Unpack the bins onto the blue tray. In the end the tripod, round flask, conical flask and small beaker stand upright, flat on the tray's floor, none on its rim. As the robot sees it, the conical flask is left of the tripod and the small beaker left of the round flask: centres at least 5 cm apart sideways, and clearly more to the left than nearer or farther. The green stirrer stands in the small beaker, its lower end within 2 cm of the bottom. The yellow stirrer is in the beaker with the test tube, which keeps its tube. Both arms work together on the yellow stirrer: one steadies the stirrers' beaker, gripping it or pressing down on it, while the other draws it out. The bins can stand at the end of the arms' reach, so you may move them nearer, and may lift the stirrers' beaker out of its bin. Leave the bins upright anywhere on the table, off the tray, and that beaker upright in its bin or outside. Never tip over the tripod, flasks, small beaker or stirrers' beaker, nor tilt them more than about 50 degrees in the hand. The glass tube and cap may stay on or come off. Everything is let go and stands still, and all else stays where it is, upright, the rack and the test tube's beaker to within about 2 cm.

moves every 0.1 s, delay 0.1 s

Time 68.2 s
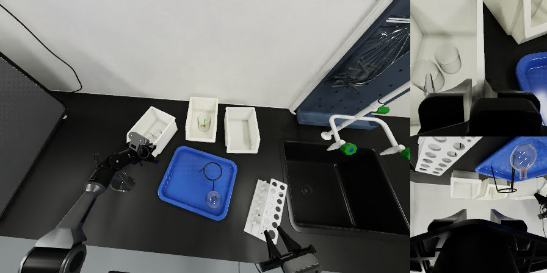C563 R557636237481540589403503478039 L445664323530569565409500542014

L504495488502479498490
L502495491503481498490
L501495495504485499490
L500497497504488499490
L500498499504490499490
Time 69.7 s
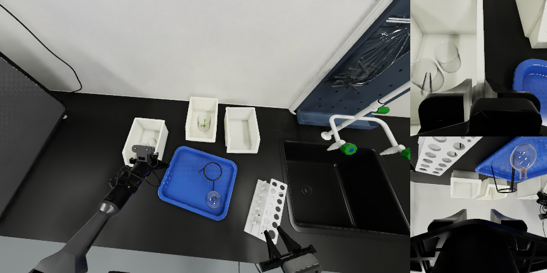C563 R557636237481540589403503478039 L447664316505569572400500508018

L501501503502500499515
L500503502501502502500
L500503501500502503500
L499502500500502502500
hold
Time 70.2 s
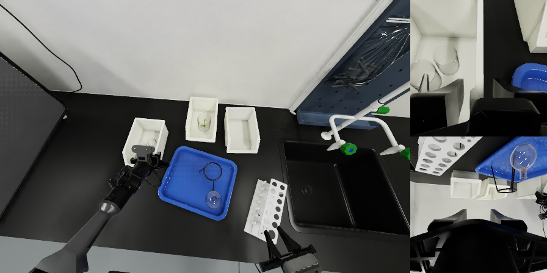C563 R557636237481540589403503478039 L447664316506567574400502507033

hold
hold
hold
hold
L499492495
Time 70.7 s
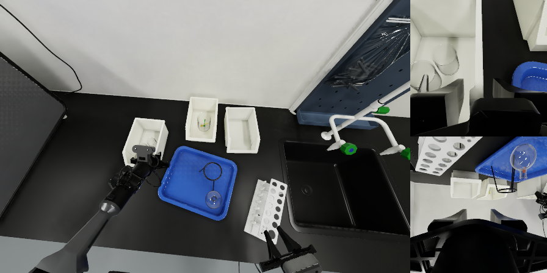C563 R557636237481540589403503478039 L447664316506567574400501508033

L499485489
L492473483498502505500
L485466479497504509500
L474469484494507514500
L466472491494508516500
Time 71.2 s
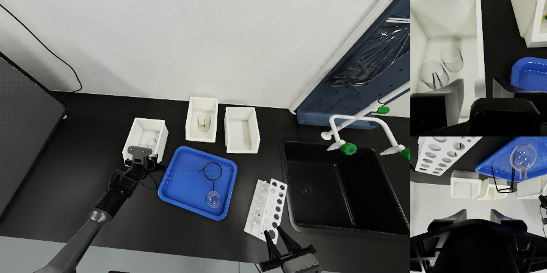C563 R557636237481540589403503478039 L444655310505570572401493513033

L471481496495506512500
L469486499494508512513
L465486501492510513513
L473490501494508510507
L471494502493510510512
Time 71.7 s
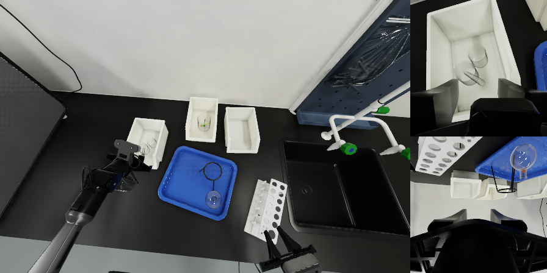C563 R557636237481540589403503478039 L431648310500575566406477527046

L468497503491511511511
L464497505490515513517
L461498505489516513512
L463501505489517511518
L465503504489518510513
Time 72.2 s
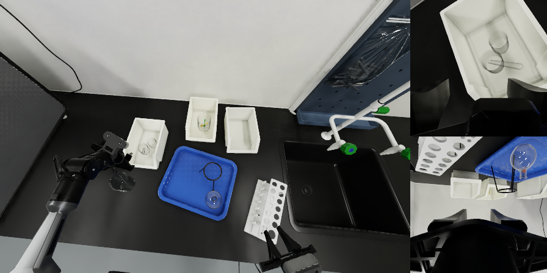C563 R557636237481540589403503478039 L417646312499582557419465548073

L467507505490519509512
L469511505490519508506
L473517507491520507500
L475521508492521506500
L479526510493521505500
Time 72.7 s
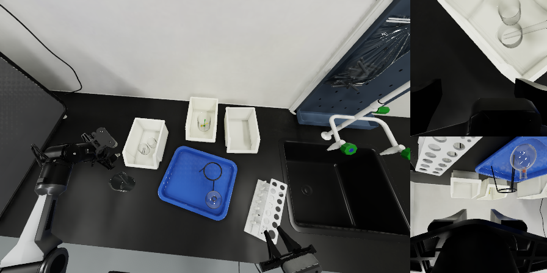C563 R557636237481540589403503478039 L402651316501588548442462572084

L482530511494521505500
L489530512495519504500
L495526511496516502500
L499520509497513500500
L501514506498510499500
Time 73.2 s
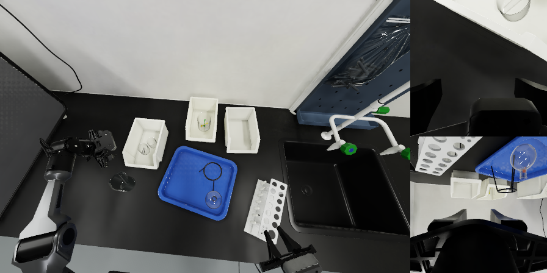C563 R557636237481540589403503478039 L395665322505590542466462586084

L503510504499508499500
L503507502499507498500
L504504502499506498500
L504502503500505498500
L505501502500504498500
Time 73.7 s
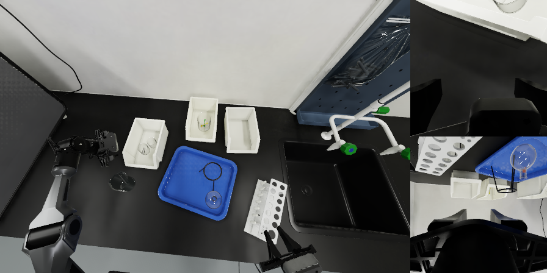C563 R557636237481540589403503478039 L395671324508591540476462590084

L505501501500504498500
L505501502499504497500
L505498501499502497500
L505496498499501497500
L506494495499500496500
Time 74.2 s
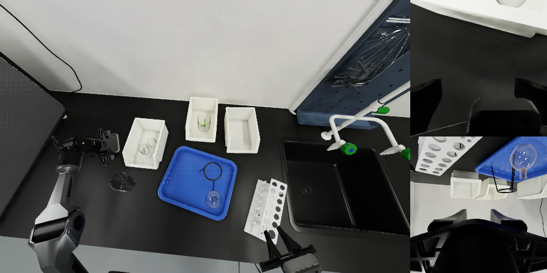C563 R557636237481540589403503478039 L394674326509591541481462590084

L506493495499500496500
L506493495499499496500
L506493495499499496500
L505494495499499497500
L503494496
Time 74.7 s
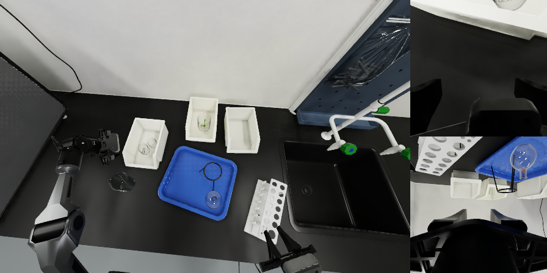C563 R557636237481540589403503478039 L396673326511591540481462591084

L502497497
L501499498
hold
hold
hold
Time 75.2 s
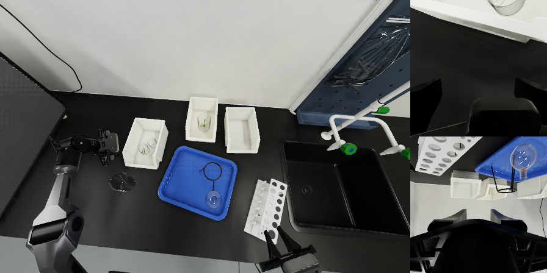C563 R557636237481540589403503478039 L396672325511591540480463591084

hold
L505491494500501500500
L510481487500502501500
L515476485
L517476486500503501500
L519481489500503501500
L520486491499503502500
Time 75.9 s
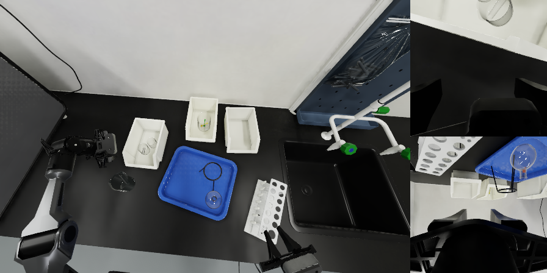C563 R557636237481540589403503478039 L400662319512591540481462591084

L519490494499502502500
L519493496
L518496498
L518498499499502502500
L517500501499502502500
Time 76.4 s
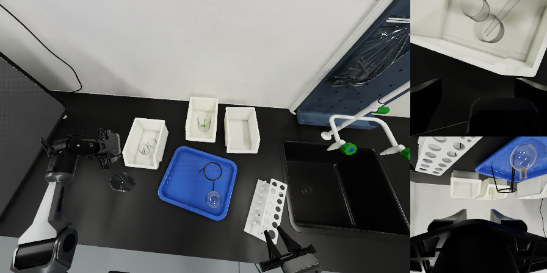C563 R557636237481540589403503478039 L408657318512591540483462591084

L517502502499502502500
L517503504
L516504506
L516506508499502502500
L515508509499502502500
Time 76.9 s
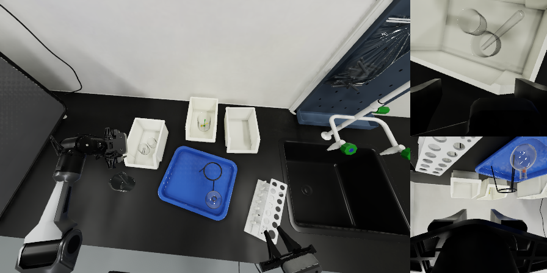C563 R557636237481540589403503478039 L415657318512591540484462591084

L514513509498502503500
L512516509498501503500
L511519509498501503500
L510520509498501502500
L509521510498501502500
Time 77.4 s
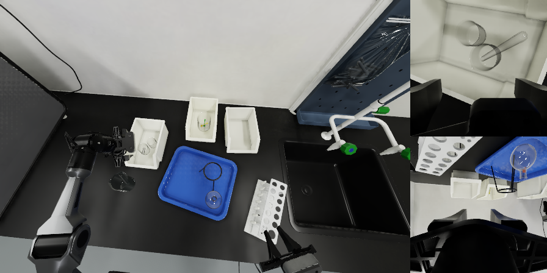C563 R557636237481540589403503478039 L421661320512592537486465593084

L508522510499501503500
L507523510499501503500
L507524510500501503500
L507527511499501503500
L507527511499501503500
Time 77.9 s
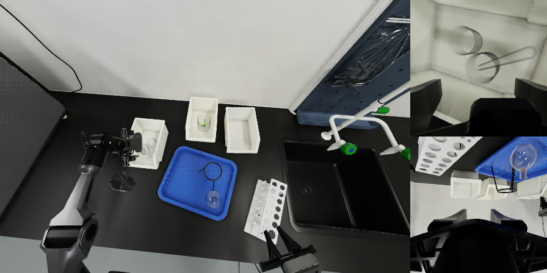C563 R557636237481540589403503478039 L424669323511593534487467593084

L505522508500501503500
L503517508501501503500
L501515508501501502500
L500516507
L500515506
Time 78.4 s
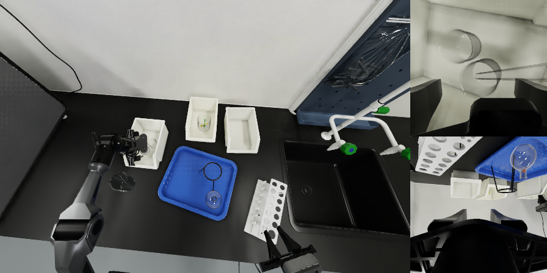C563 R557636237481540589403503478039 L425676324510594533487469594084

L500513506
L500512506502501502500
L500513505
L501514504
L501511504
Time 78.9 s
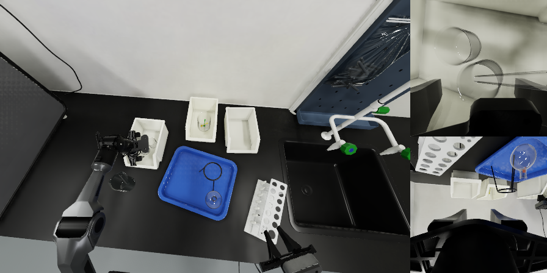C563 R557636237481540589403503478039 L425680325510594534487468594084

L501508503
L501506503
L501505503
L501505503500502502495
L501505503500502502495
L500503503501502502490
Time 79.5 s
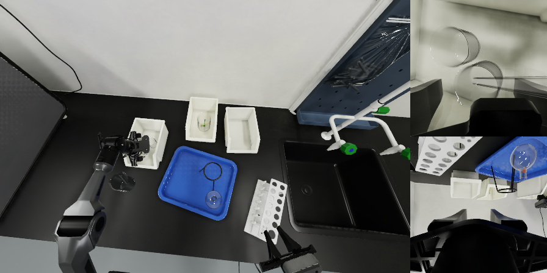C563 R557636237481540589403503478039 L426682325510594533487468594081

L500500502501501502490
L499499502501501501490
L499499501500501501490
L499499500500500500490
L499500500500500500490
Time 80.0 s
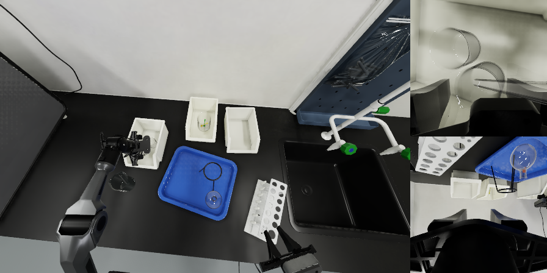C563 R557636237481540589403503478039 L426682326509594534489467594062

L500500499500500500490
L500500499500500500490
L500501499500500500490
L500501499500500500495
L499500499500500500495
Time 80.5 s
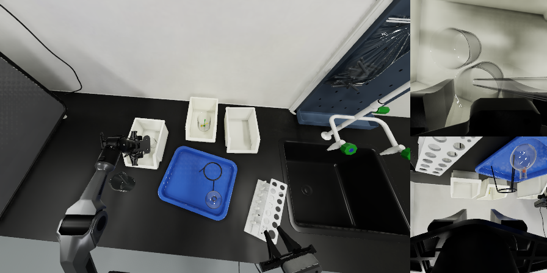C563 R557636237481540589403503478039 L426682326509594534489467594055

L500500499499500500495
L500500499499500500505
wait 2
L502484495500498501500
L504469490501496502500
L513451486503494502500
L521439485505493501500
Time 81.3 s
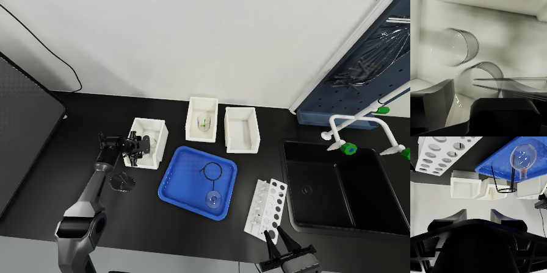C563 R557636237481540589403503478039 L426675324506594534487467593055

L519437479505494500500
L513439474506496500500
L514446466506498499500
L518454461505499498500
L527471466502499498500
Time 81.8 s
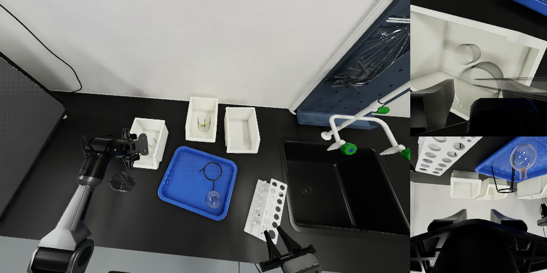C563 R557636237481540589403503478039 L434650312505591541483460590055

L534486473
L536496477499499498500
L538505482
L538509486499498499500
L539512489498498499500
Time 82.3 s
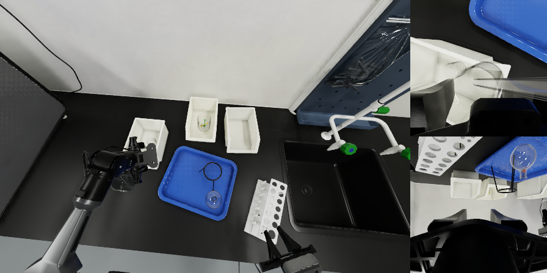C563 R557636237481540589403503478039 L450646301508591541483461591055

L526509496
L525515500
L528522502498497501500
L533529503497497501500
L525523504
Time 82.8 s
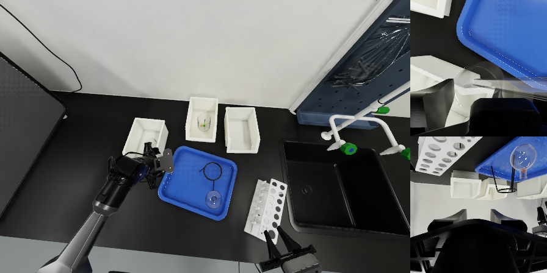C563 R557636237481540589403503478039 L463651298508592538482464591055

L523524506
L524526510500498500500
L527532512500497500500
L526537512
L521536511500498500500
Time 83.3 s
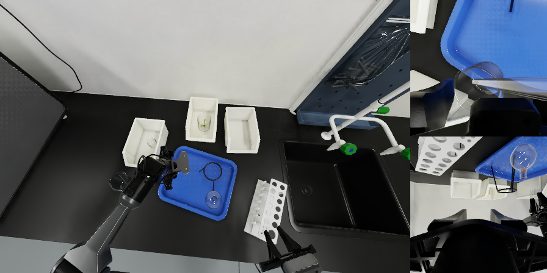C563 R557636237481540589403503478039 L473662298507594534480468593055

L516530511
L512525510
L509519509
L506516508
L504514506
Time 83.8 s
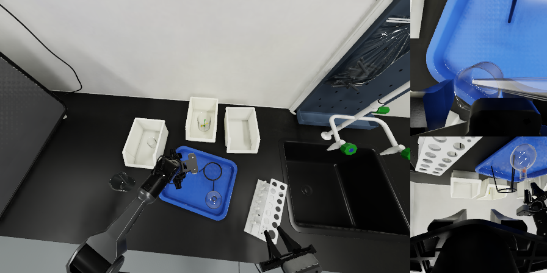C563 R557636237481540589403503478039 L478672300507594534479468593055

L502514505
L501514504
L501513504
L501513504501499501500
L501513504
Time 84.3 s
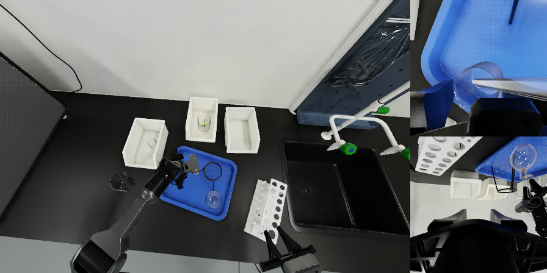C563 R557636237481540589403503478039 L479676301507594534479468592055

L501510504
L500507504
L500504503
L500503503
L500503503
L500503503
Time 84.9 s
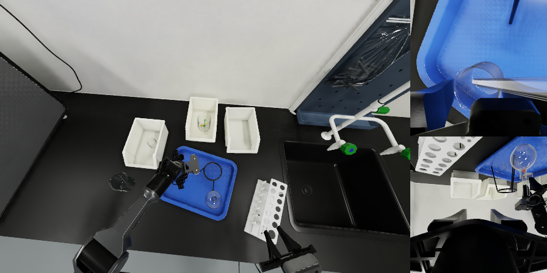C563 R557636237481540589403503478039 L479677301507594534478468592055

L500503503
L500503502
hold
hold
hold
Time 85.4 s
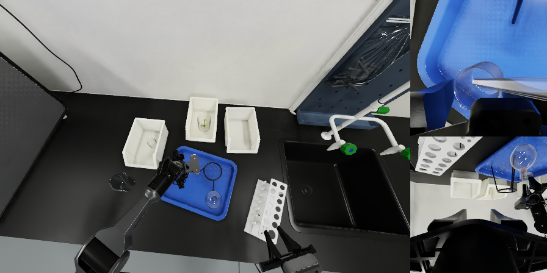C563 R557636237481540589403503478039 L479678302506593535478467592055

hold
L500503500
L500506500
L500508500
L500508500
L500507500
L500508500
L500505500
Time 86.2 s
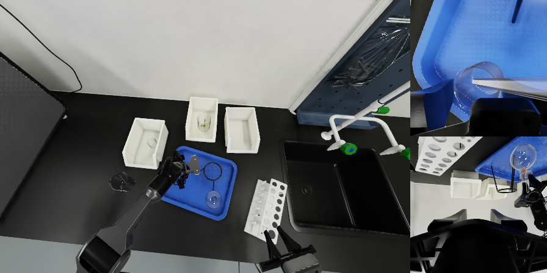C563 R557636237481540589403503478039 L479681302506593535478467592055

L500503500
hold
hold
L500500499500500500518
L500501499500500500518
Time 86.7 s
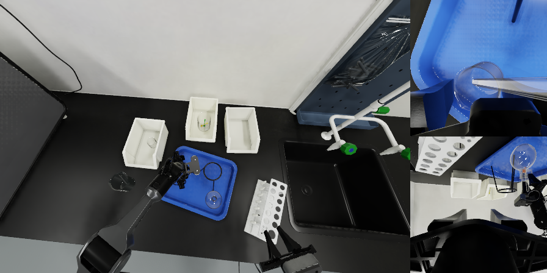C563 R557636237481540589403503478039 L479682302506593535478467592062

L500500499500500500511
hold
hold
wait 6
L500490498
L500481497
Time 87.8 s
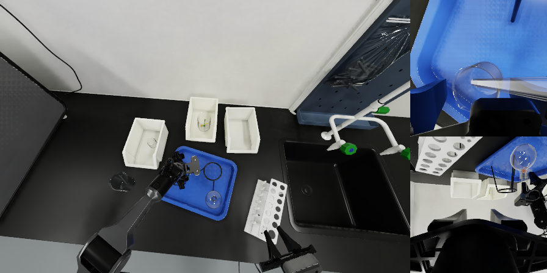C563 R557636237481540589403503478039 L479682302506593535478467592073

L488472493500500497500
L476467491501499494500
L474470506501498491500
L476477523501497488500
L482482533501497487500
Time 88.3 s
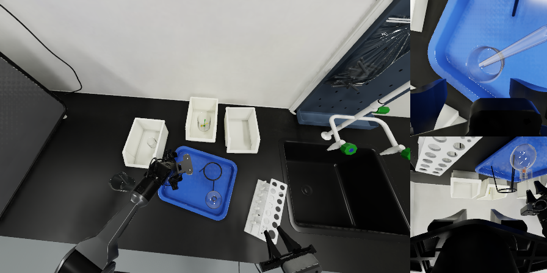C563 R557636237481540589403503478039 L472669302513592537474467591073

L488486538501496486500
L492490538500496487500
L495494535499497488500
L498495527499498490500
L500495522500499491500
